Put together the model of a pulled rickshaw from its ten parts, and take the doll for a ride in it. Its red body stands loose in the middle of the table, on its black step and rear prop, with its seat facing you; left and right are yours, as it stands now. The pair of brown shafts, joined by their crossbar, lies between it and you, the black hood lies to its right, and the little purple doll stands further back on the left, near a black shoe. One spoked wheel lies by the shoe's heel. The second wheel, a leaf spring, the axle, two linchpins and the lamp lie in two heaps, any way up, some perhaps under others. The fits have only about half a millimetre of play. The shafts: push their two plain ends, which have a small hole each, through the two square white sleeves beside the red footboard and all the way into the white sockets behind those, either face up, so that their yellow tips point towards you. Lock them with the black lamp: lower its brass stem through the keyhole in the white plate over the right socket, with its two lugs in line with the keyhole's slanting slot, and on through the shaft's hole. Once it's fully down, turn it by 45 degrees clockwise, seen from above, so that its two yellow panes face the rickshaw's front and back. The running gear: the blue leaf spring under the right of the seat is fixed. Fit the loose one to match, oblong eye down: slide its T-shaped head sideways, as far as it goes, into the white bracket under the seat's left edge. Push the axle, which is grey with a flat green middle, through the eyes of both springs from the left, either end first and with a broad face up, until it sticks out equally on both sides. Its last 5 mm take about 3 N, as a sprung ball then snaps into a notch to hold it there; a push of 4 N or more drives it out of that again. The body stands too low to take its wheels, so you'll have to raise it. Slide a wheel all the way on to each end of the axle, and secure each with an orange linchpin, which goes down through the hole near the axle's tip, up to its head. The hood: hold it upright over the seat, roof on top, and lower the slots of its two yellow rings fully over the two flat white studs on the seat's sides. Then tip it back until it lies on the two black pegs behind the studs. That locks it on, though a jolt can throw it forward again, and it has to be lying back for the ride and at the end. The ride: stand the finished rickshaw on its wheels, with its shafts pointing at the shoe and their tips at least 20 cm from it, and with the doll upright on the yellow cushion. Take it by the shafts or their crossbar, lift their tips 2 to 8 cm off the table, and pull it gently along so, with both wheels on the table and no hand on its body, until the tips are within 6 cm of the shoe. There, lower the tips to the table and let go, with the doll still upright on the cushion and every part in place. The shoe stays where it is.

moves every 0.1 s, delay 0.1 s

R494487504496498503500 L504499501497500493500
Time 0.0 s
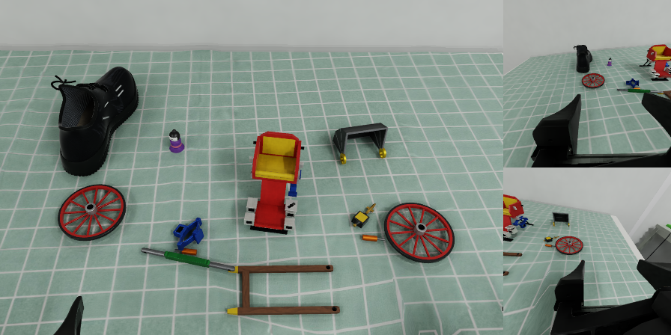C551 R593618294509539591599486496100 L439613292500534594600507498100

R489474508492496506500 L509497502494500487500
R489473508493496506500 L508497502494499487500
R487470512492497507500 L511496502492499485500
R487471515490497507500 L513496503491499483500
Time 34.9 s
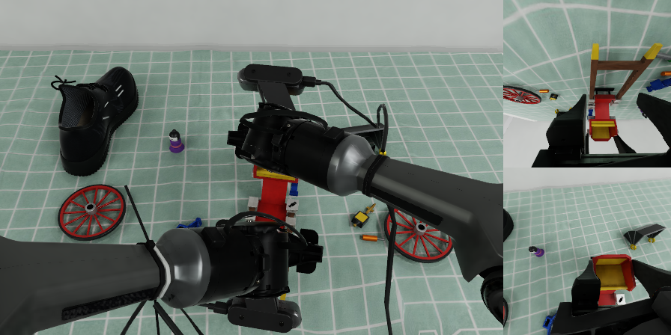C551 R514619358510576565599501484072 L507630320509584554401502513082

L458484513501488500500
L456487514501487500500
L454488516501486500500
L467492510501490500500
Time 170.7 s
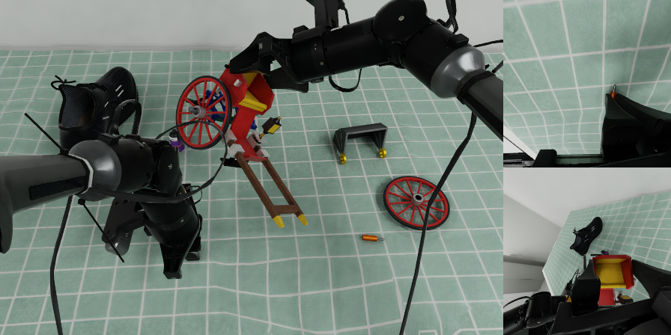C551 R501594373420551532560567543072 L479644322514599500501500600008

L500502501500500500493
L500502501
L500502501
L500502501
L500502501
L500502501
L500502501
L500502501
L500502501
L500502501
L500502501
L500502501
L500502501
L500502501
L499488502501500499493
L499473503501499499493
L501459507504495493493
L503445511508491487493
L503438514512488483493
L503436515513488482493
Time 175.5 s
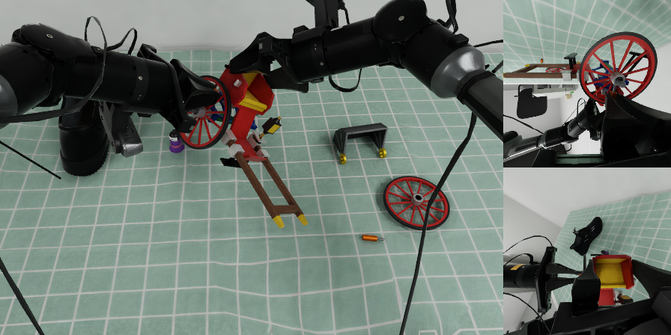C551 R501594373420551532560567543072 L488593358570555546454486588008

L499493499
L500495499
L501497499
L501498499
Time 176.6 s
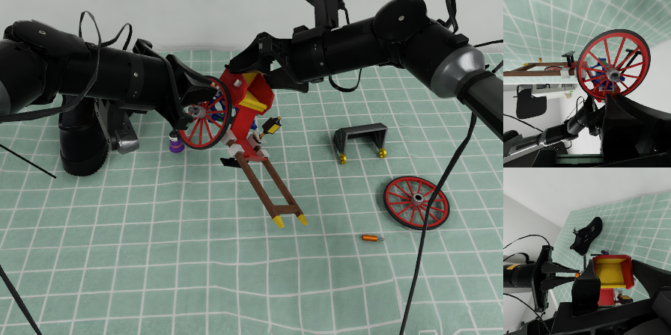C551 R501594373420551532560567543072 L488591358570554547453485587008

L497502498
L498501499
hold
hold
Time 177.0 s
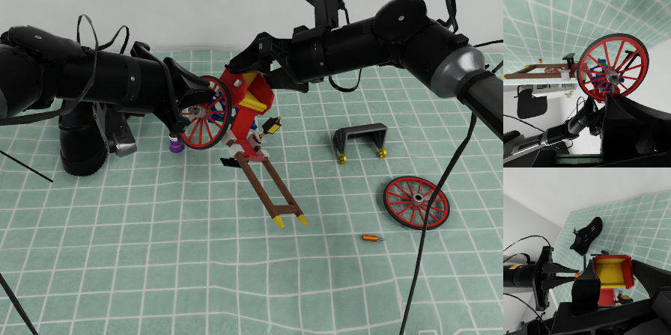C551 R501594373420551532560567543072 L487591358570553547454484587008

hold
L499502499
L498503498
L497504498
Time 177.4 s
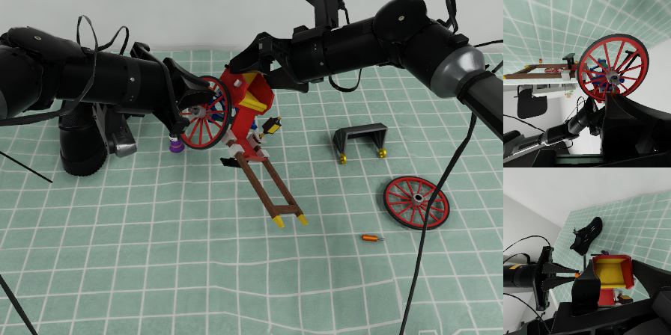C551 R501594373420551532560567543072 L487591358570553547454484587008

L496505498
L497504498
L498503499
hold
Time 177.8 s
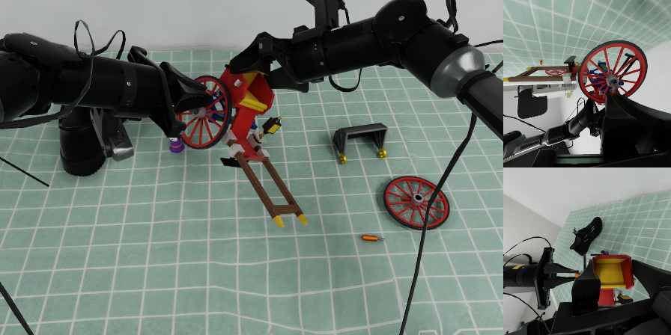C551 R501594373420551532560567543072 L486593357570553547454484587008

hold
hold
L499503499
L498505499501501501493
L496506499
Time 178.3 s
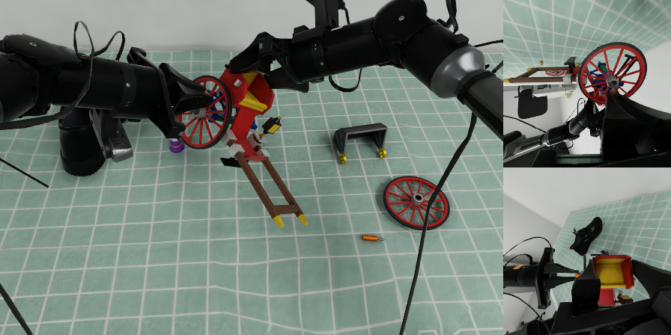C551 R501594373420551532560567543072 L485593357570553547454484587008

L496507499
L497505499
L498503500
L499502500
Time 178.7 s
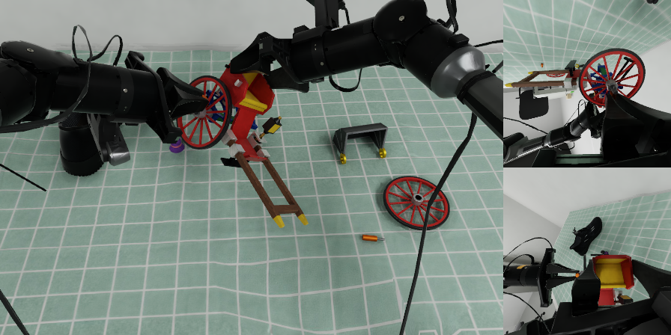C551 R501594373420551532560567543072 L484594357570553547455482587008

L499502500
L499502500
L499502500
L499502500
L499502500
L499502500
L499502500
L499502500
L499502500
hold
L500500500500500500514
hold
L500499500500500500508
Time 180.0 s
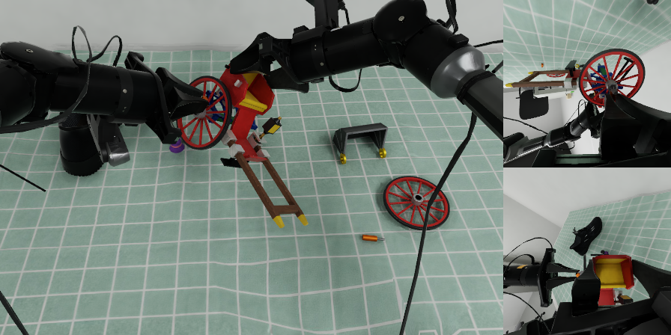C551 R501594373420551532560567543072 L484595356570553547454483587015

L502498500
L503498500
L503498500
L503498500
L502498500
L492491493
L482485487501501501500
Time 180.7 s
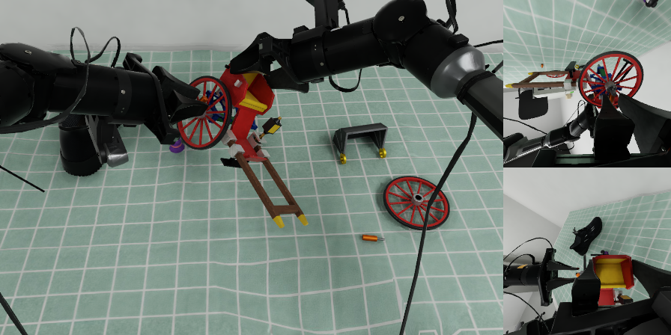C551 R501594373420551532560567543072 L484595356570553547454483587019

L482489481503505507505
L486497479505508513505
L492506482507511517509
L496510484508512519507
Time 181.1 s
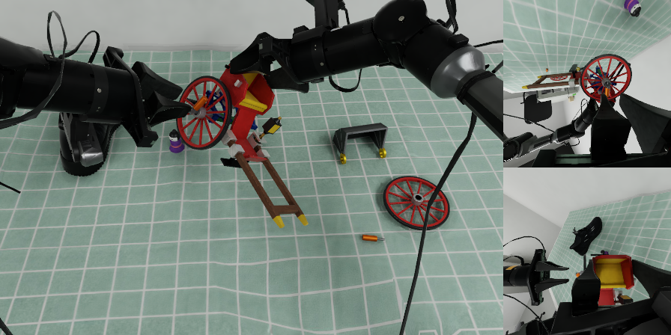C551 R501594373420551532560567543072 L478592352568557547460476588025

L498511486508513520509
L499511487509513520506
L498510488509513519509
L497509489509513519507
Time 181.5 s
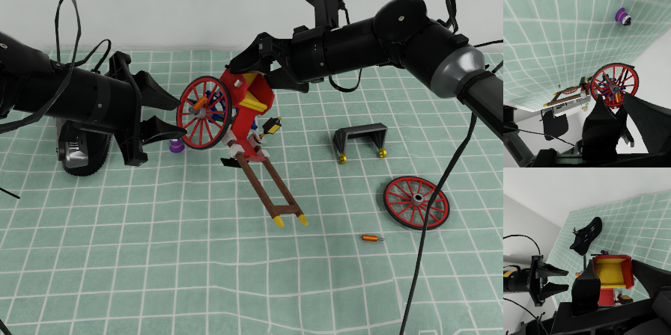C551 R501594373420551532560567543072 L477595347561567542479463590037

L495507492510513519509
L494506493511513519506
L493505494511513519509
L492505494511513519507
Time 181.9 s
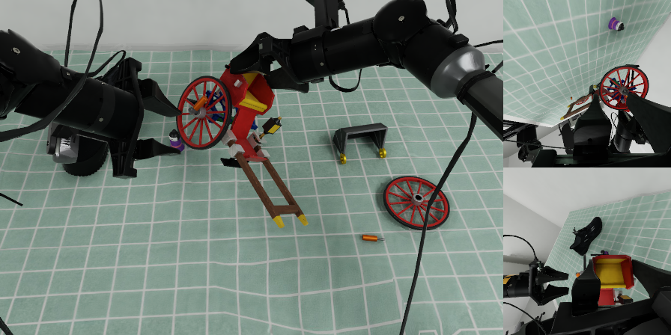C551 R501594373420551532560567543072 L476598344554574540498454589047

L492505495510513519509
L492504496510513519506
L491504496510514519507
L491503496511514519505
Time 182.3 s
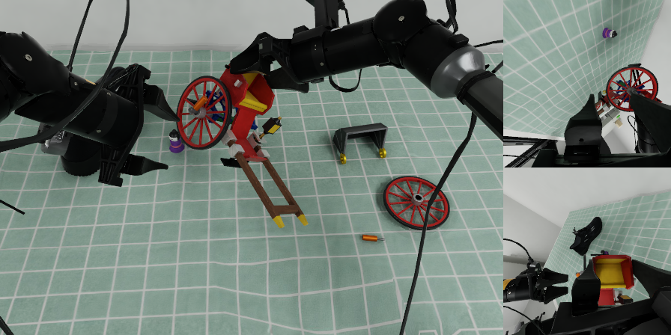C551 R501594373420551532560567543072 L473600341544581539524447582060

R496503495496503496490 L491503497511514519507
R492506490493506491490 L491502498510514519505
R491505488493510488490 L491502498510515519507
R489503486494512487490 L490501498510515519505
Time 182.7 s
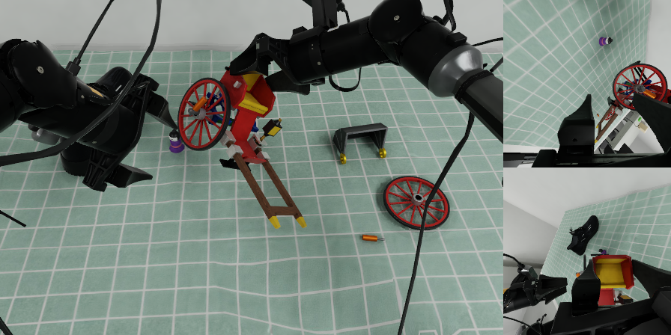C551 R501596372425557533566566537072 L470602340533585541547448571069

R491500488496514488490 L490501498509515518506
R495498492497516489490 L491501499509515518500
R498499495499517490490 L491500500509515518505
R502501497500518491490 L491500500509516519500
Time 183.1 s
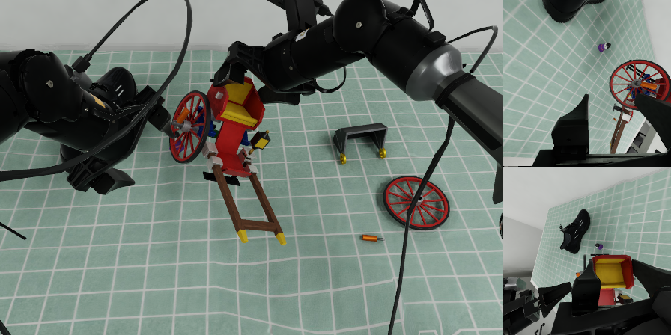C551 R497596366438569538578558522072 L467603338523588543567454558076

R505506496500518491490 L491499500509516519505
R505509496501518491490 L492499500509516518500
R508516495501518490490 L492498500508516518500
R509520493501517489490 L492498500508516518500
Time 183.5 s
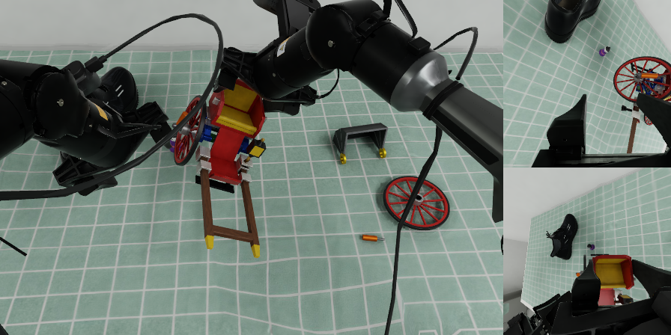C551 R498598363454576547586550503072 L463604337513588545584466542082

R511524491502516489490 L493498501508517518505
R512526489503516488490 L493498501508517518505
R514524488506515488490 L494498501507517518505
R514521488509514488490 L495497502507517518500
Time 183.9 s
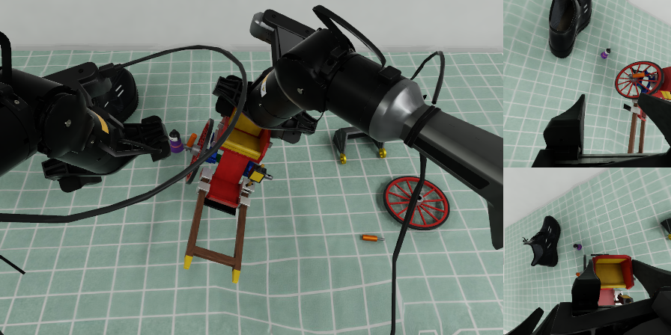C551 R501606359471581551590541487072 L460604336505587548594479527086

R509511494509509492490 L498497502506512512500
R506510498509505494490 L499496502505511511500
R503510499508503496490 L499496502505511510500
R503511500508502495490 L499496502505511510500
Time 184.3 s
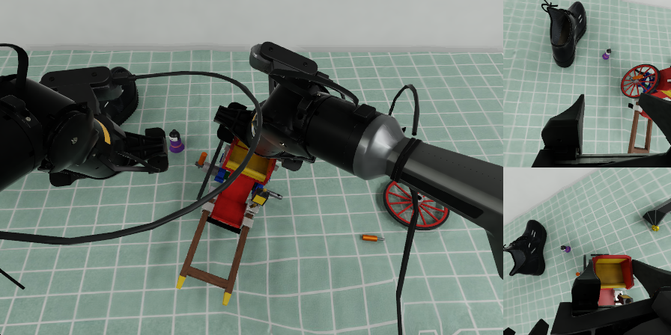C551 R505613354487580558591533475072 L458605336498585552599495512089

R502508501507501495490 L500496502504508507500
R500507502505498496490 L501496503504508507500
R498507503504497497490 L501496503504508507500
R499508503504497497490 L501496502504509508500
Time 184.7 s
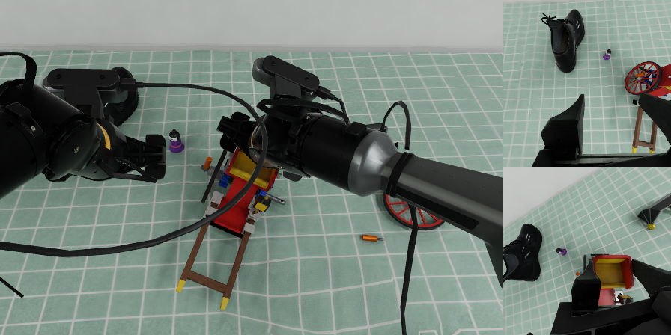C551 R506616353491579561590532472072 L457604336495584554600504504089

R499509504504497496490 L501496502504509508500
R499509503504496496490 L502496502504508506500
R499506503503496496490 L501495503505511509506
R499506503503496496490 L501494503506514512506
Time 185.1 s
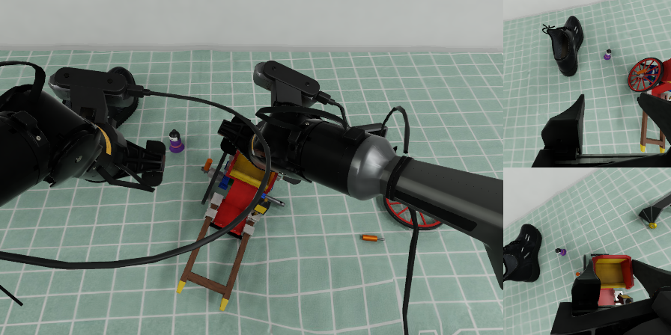C551 R506617353491578562590533472072 L456604336492583556599512496090

R499504503503497496490 L501493503506517516505
R499504503503497496490 L501493503506518517500
R499504503503496496490 L502494503505513511500
R499504503503496495490 L503495502504508506500
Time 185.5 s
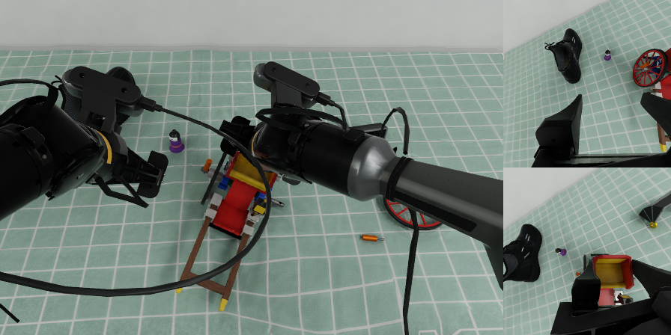C551 R506618353491578562590533472072 L456603336489579560595527483096

R499504502502497496490 L504496502503504501500
R500504501501498497490 L505497502502502500500
R500504500 L504497502
R500504500 L504497502
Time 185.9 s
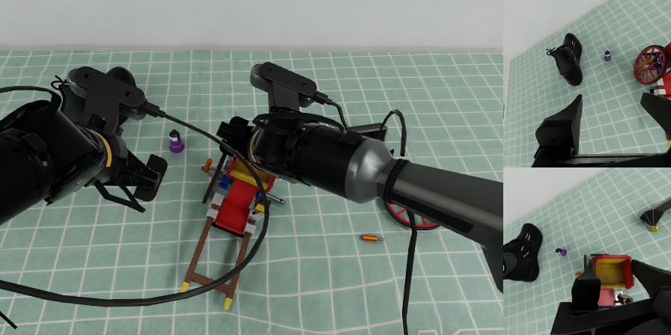C551 R506618354491576564591532475072 L456603336488578562592532478096

R500504499 L503497502
R501503499 L503498501
R501503499 L501498501
R501503499
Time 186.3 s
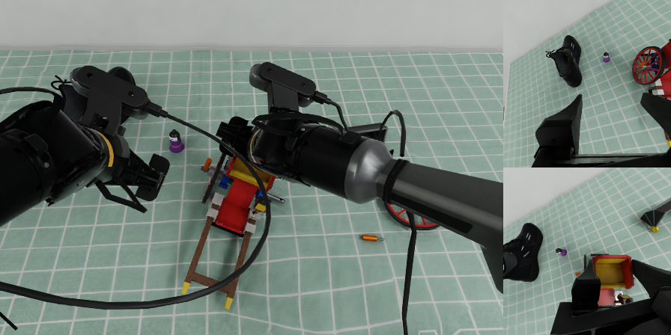C551 R506618354491576564592532476072 L456603337489577563592532477096

R501503499
R501503499
R501503499
R501503499
R501502499
R501502499
R501502499
R501502499
R501502499
R501502499
R500502499
R500502499
R500500500500500500509
R499498500
R499498500500500500524
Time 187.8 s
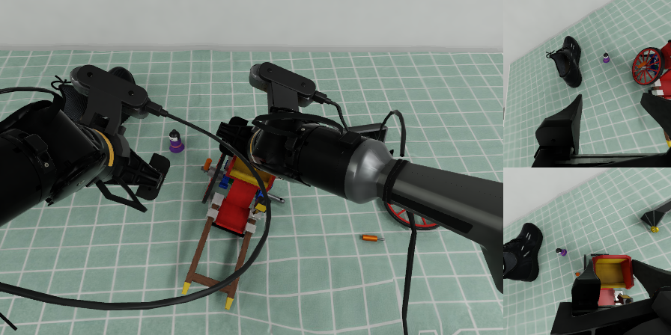C551 R506618354491576564592532476072 L456602337489577563592532477096

R499498500500500500524
R500498500500501501513
R501498501
R501498501
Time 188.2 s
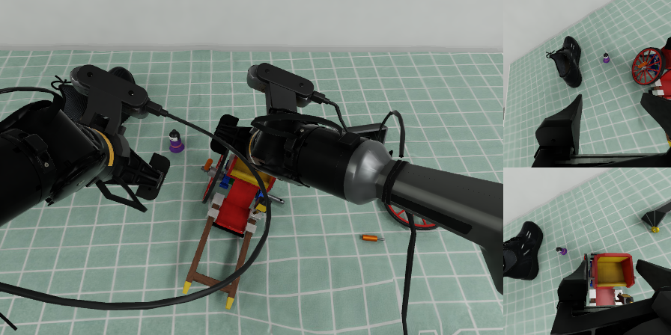C551 R505618354491576564592531477095 L457602337489577563592532477096

R501498501
R503491493
R504483485
R517480480498501498494
R528480479496500495494
R539492486494500492486
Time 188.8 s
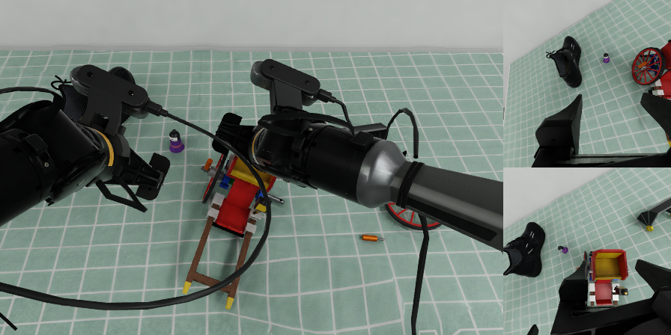C551 R507613350490576564592531476092 L457602337489577563592532477096

R545503492492500490489
R546510498492500490495
R546512498491500490488 L514500506
R546512495491499491489 L527500512
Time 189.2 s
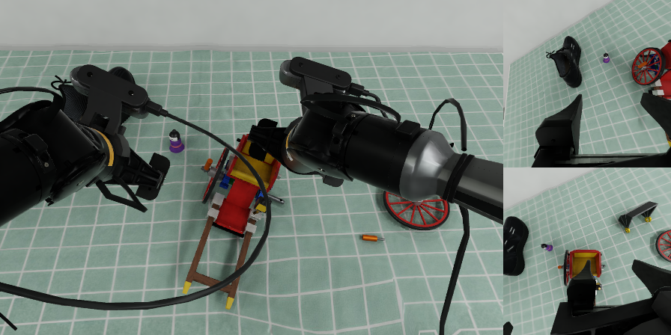C551 R518613347497581558594522475080 L457602337489577563592532477096

R544511494491499492494 L534502515498500501500
R544510492491499493488 L536506513497500502500
R544510490490499493488 L537508512497500503500
R543510489490499493494 L536508510497500503500
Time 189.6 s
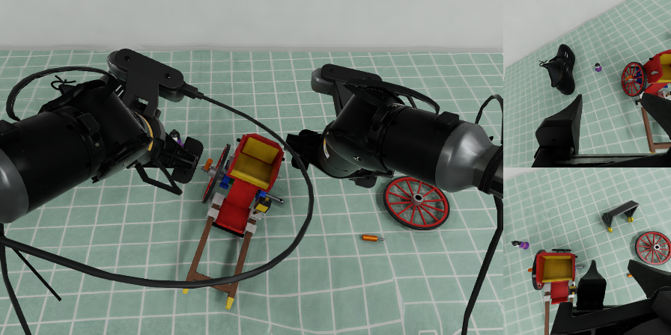C551 R533617345504587549596510474060 L468600342491576564593530478096

R543511490489498494489 L537509508497500503500
R545511491488498495489 L538509506498500503500
R543511492489498496495 L536510505498500503500
R543511495488497498492 L537510503499500503500
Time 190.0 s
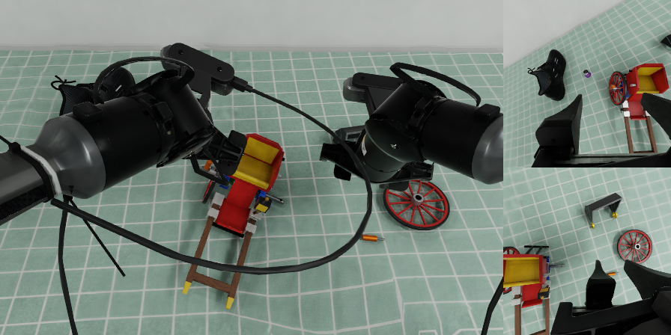C551 R545620343509591540597502475047 L480601345491577563593529477096

R542510499488497499492 L537511502499499503500
R539509501489497500495 L535511500500499503500
R528507500492498500500 L523509499499499504500
R523507500493497501492 L518509498499499504500
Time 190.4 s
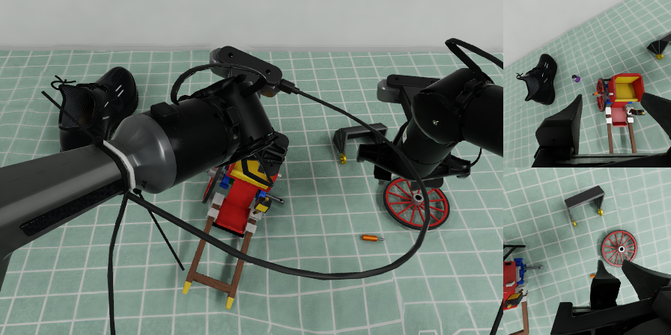C551 R560623343509596528597498478039 L495603347492577563593529477096

R520507500494497501493 L516508498500499504500
R519506501495498502500 L516509497500500503500
R517506501495498502500 L514508497500500503500
R514505501496499502500 L510508498500500503500
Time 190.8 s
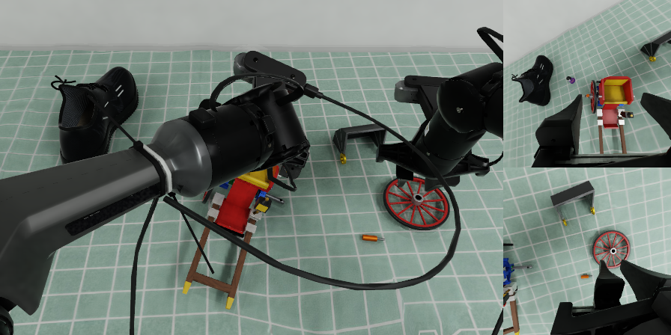C551 R566624343506597523598498480032 L501604346491577564593530477096

R512505501496499501500 L509507498500500503500
R510503501497499501500 L508507498499500503500
R510503501497499501500 L507507498499500504500
R510502501497499501500 L507507498499499504500
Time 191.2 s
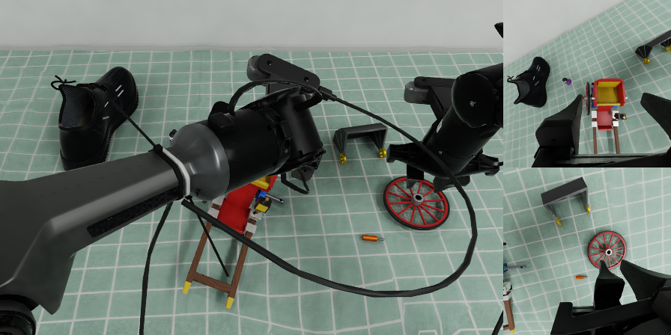C551 R570625343505598520598499482032 L505605346492576564593529477096

R509502501497499501500 L506507497499499504500
R506502501 L503507498499500503500
R503502501 L500506498500500503500
R502501500 L499506499500500503500
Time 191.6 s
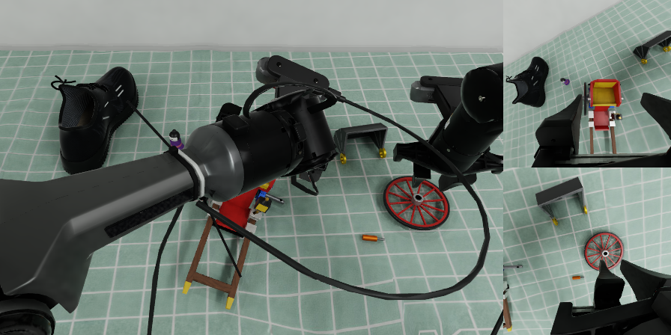C551 R572626344504598518599499483032 L507605346491576564593529478096

R502501500 L498506498499500504500
R502501500 L498507498499500504500
R502501500 L498506498499500503500
L499504499
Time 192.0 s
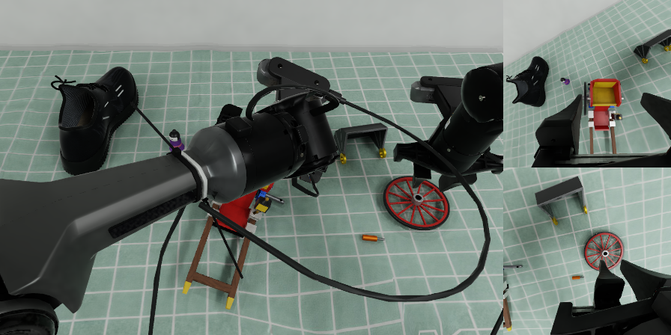C551 R572626344504598518599499483032 L507606346491576564593530478096

L499502499
L499502499
hold
hold
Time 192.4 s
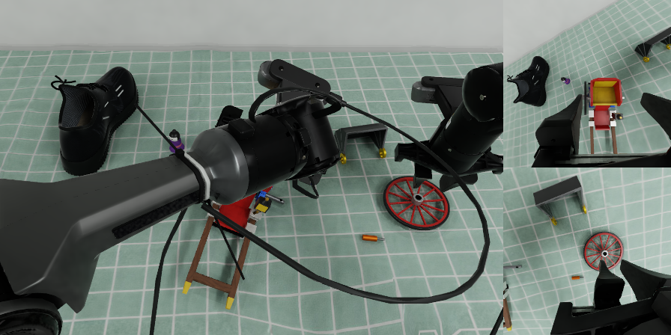C551 R572626344503598517599500483032 L507607345489576564592531478096

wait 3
R501511502 L499509507500500501500
R501520503501500501500 L499517512
R501522503 L498518513
R501521504 L499516514501500500500
R500518504 L499513514
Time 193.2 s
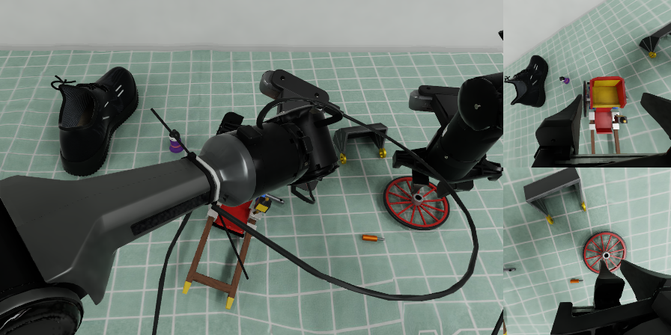C551 R573631344503599517598500483032 L506612347487577563591534477096

R501516504 L499511513
R500515503 L501510511
R500513503 L501508509
R500511503 L500506509
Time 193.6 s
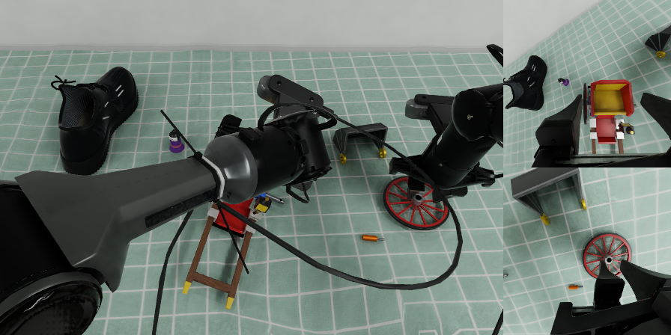C551 R573636345503599517599500483032 L505616351486576563591535477096

R500511502 L500505509
R500511502 L500505510
R500510502 L500504509
R500507501 L501502507
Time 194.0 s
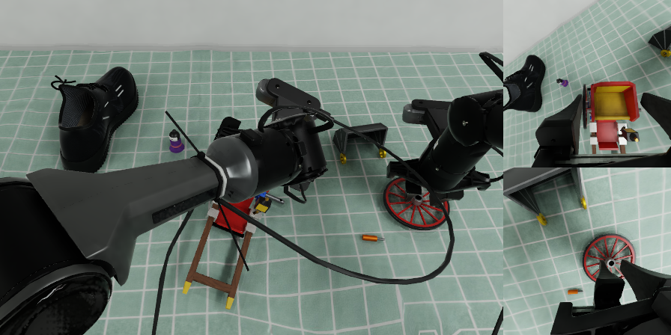C551 R573638346503599517599500483032 L505619352486576563591535477096

R500504501 L501499506
R500503500 L502497505
R500503500 L501497504
R500503500 L501497504
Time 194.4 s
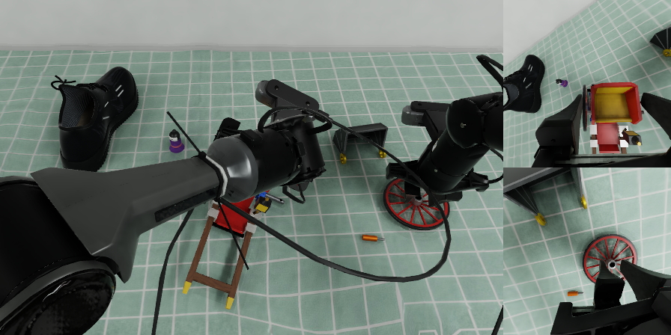C551 R573639346503598517599500483032 L504619353486576563591535477096

L502497504
L501497504
L501498503
L501498502
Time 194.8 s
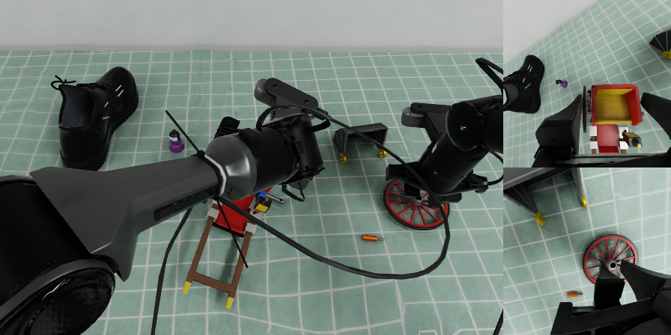C551 R573640346503598518599500483032 L505619354487576563591534478096

hold
hold
hold
hold
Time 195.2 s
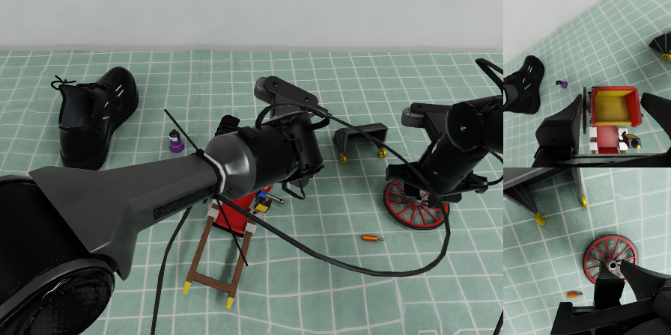C551 R573640346503598518599500483032 L505619354487576564592534478096

hold
R500500500500500500467 L500500500
R500499500500500500467 L501499500
R500500500500500500482
R500500500500500500484
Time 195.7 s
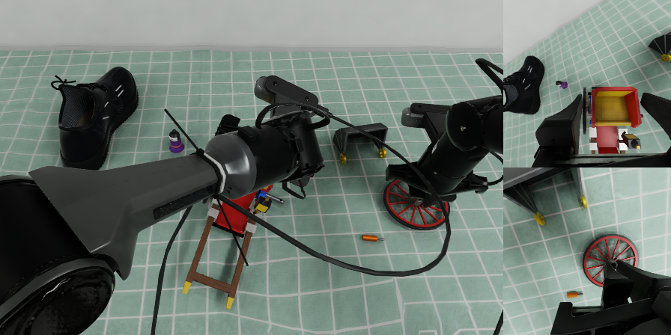C551 R573640346503598518599500483017 L505618354488576564592533478096

R500499500500500500484 L500500499500500501460
R500499500500500500484 L500500499499500501460
L500500499499500501460
L500500500500500501460
